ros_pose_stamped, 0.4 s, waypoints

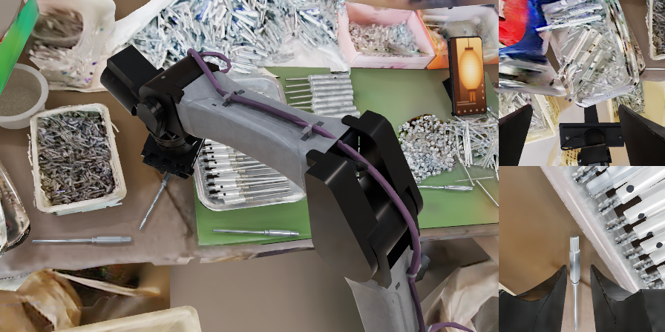R 345 -20 21, 30 -14 -94, -43 -90 0, 23. L 278 354 296, 46 -1 -89, -1 -100 0, 87. Camera -3 10 703, 45 -20 -87, -9 -98 18
right_pose: {position: {x: 0.3448, y: -0.0203, z: 0.0214}, orientation: {x: 0.961, y: -0.216, z: 0.166, w: 0.035}}
right_gripper: {position: 0.0230}
left_pose: {position: {x: 0.2778, y: 0.3541, z: 0.2957}, orientation: {x: 0.972, y: -0.007, z: 0.234, w: 0.002}}
left_gripper: {position: 0.0870}

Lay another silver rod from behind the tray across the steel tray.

right_pose: {position: {x: 0.3484, y: -0.0166, z: 0.0159}, orientation: {x: 0.960, y: -0.220, z: 0.167, w: 0.037}}
right_gripper: {position: 0.0235}
left_pose: {position: {x: 0.2779, y: 0.3541, z: 0.2959}, orientation: {x: 0.972, y: -0.007, z: 0.235, w: 0.002}}
